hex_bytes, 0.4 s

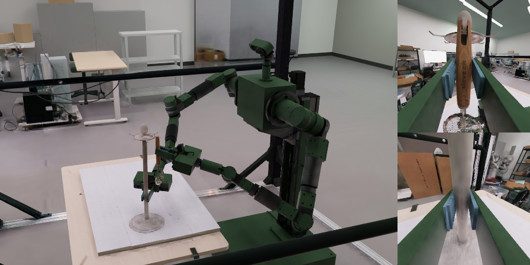R -216 826 1489, -16 16 -97, -99 -2 16, 18. L -151 613 1478, -95 -23 23, 24 -1 97, 22. Base. Camera 948, 0 34 94, 100 0 0

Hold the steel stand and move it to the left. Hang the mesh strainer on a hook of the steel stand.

800800800800800800FFF7F58077FA7F780B7FB85B800800800
